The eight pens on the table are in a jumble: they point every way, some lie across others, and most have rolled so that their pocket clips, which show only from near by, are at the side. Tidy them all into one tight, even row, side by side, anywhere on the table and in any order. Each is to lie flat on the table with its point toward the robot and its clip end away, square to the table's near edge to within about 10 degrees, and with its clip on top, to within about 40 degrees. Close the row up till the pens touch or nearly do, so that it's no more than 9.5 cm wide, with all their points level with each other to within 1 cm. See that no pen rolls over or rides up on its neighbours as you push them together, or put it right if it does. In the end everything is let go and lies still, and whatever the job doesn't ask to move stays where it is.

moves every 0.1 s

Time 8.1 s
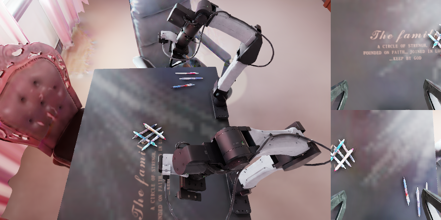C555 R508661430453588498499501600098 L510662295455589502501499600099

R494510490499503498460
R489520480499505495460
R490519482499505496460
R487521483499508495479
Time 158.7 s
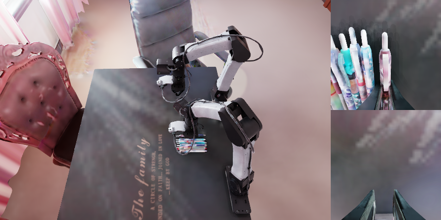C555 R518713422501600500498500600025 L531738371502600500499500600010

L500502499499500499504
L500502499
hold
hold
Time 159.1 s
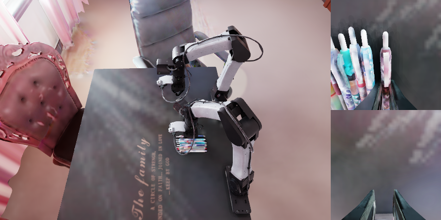C555 R518713422501600500498500600025 L531738371502600500499500600013

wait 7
L500497501
L500496501
L499486502
L498476502
L498466503
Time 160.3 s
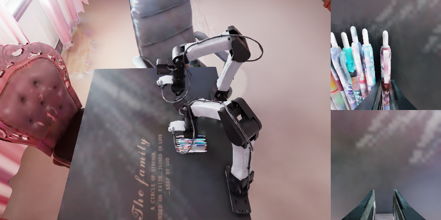C555 R518713422501600500498500600025 L531736371503600499499501600013

L498459503
L502466492501500501540
L505474485502500501540
L507483480501500501540
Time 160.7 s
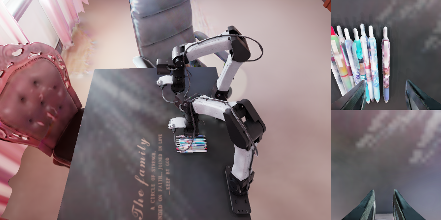C555 R518713422501600500498500600025 L532730370502600499499501600057

L507490479501500501540
L504493483501500501537
L502492487501500501518
L499491492502500502500
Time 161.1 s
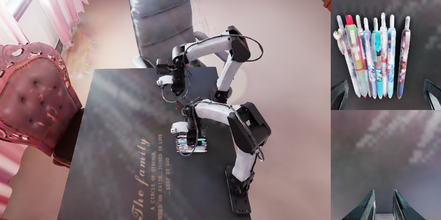C555 R518713422501600500498500600025 L534730364504600497499503600098

L499491492503500503500
L500491491503500503500
L499491492503500503500
L497491496503500503500
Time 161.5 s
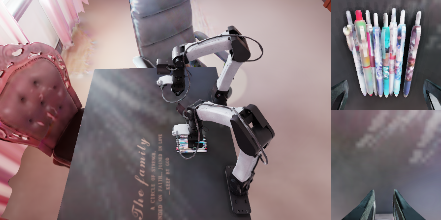C555 R518713422501600500498500600025 L535730361504600497499503600098

L496492499503500503500
L496492500503500503500
L496492501503500503500
L496491500502500503500
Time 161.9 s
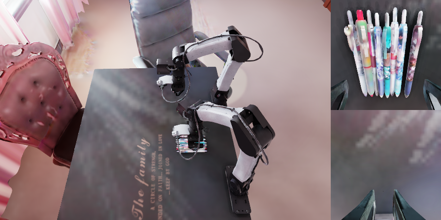C555 R518713422501600500498500600025 L535730361504600498499502600098

L496491501502500502500
L496492500
L497495500
L499497500
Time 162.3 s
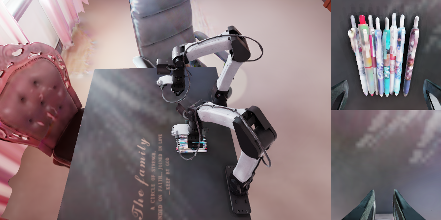C555 R518713422501600500498500600025 L534728361502600499499501600098

L500498501
L500498501
L500498501
L500498502
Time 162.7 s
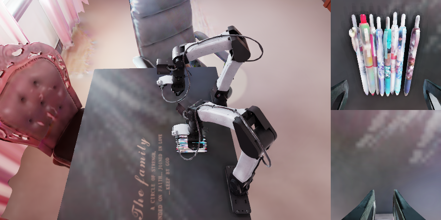C555 R518713422501600500498500600025 L535728361502600499499501600098

L499498502
L499499502
hold
hold
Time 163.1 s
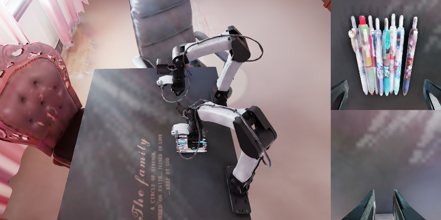C555 R518713422501600500498500600025 L534728361502600499499501600098

hold
L500514500
L500527499
L500527499
L502524497
L500516499
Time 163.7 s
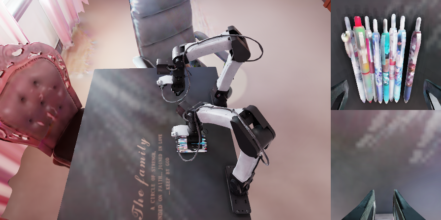C555 R518713422501600500498500600025 L534731361501600501499499600098

L501513498
L502513497
L503513496
L503516496
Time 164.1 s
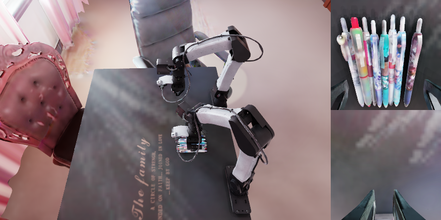C555 R518713422501600500498500600025 L534734361501600500499500600098

L502517497
L500513499
L499509500
L498504501
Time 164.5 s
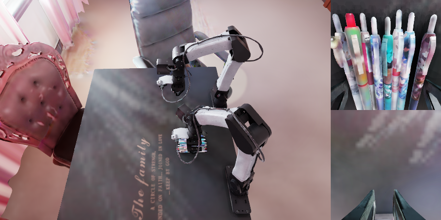C555 R518713422501600500498500600025 L534737361502600499499501600098

L499503500
L500502500
L501502499
L501502498
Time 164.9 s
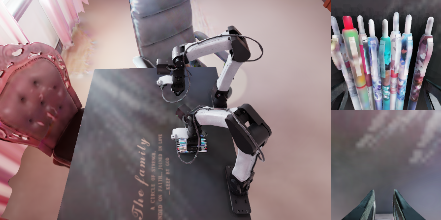C555 R518713422501600500498500600025 L534738361501600500500500600098

L501502497
L501502497500499500495
L500501497500499500495
L500500498500500501494
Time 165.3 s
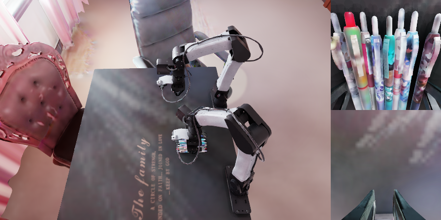C555 R518713422501600500498500600025 L535738360502600500499500600093

L499499499
L499499498500500501495
L500499497
L500499497
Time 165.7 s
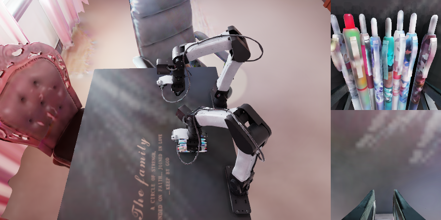C555 R518713422501600500498500600025 L534738361501600500500500600088

L500499496
L500499496500499500495
L500499496500499500495
L500498497
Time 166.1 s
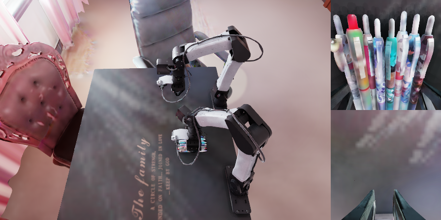C555 R518713422501600500498500600025 L534739360501600501499499600083

L501498498
L501498498499500500510
L501498499499500500510
L501498500500500500506
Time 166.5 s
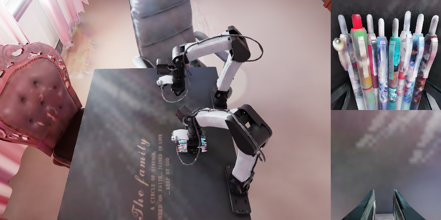C555 R518713422501600500498500600025 L534738360501600499499501600093

L501498502
L501488502
L500477502
L500466503
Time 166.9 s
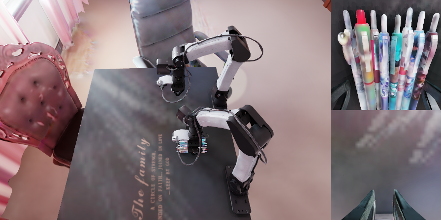C555 R518713422501600500498500600025 L535736358502600498499502600093

L497458505
L497446505502500500506
L499436503501500500506
L500451501
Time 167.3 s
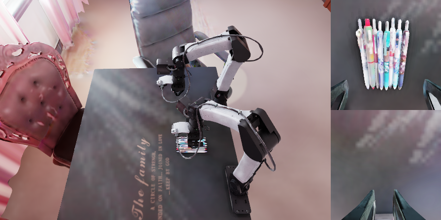C555 R518713422501600500498500600025 L533720361500600501499499600098

L503471499
L505491496498500497500
L503497499
L499497503
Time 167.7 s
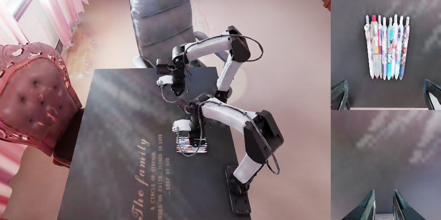C555 R518713422501600500498500600025 L535716359502600499499501600098

L498497505
L497497506
L498499505
L499501503
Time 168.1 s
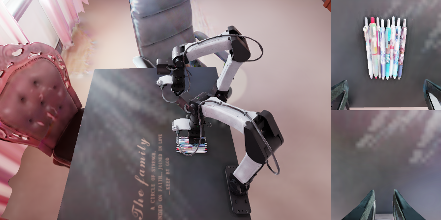C555 R518713422501600500498500600025 L534715360501600500499500600098

L500502502
L500502502
hold
hold
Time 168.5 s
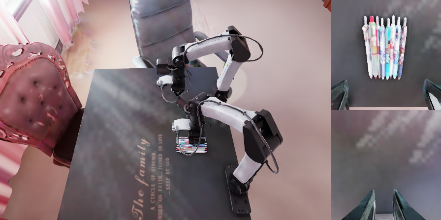C555 R518713422501600500498500600025 L534716360502600500499500600098

hold
hold
hold
hold
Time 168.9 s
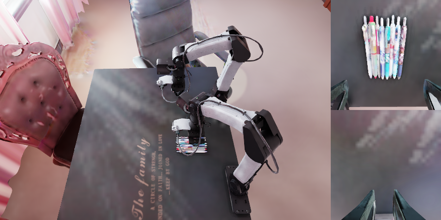C555 R518713422501600500498500600025 L534716360502600500499500600098

hold
hold
hold
hold
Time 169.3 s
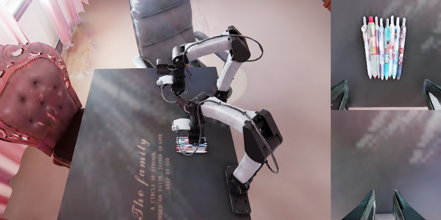C555 R518713422501600500498500600025 L534716360502600500499500600098

hold
hold
hold
hold
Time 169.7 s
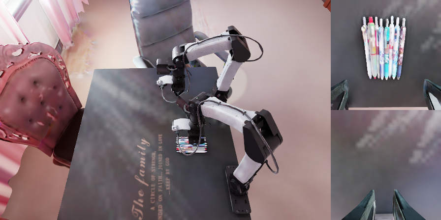C555 R518713422501600500498500600025 L534716360502600500499500600098

done
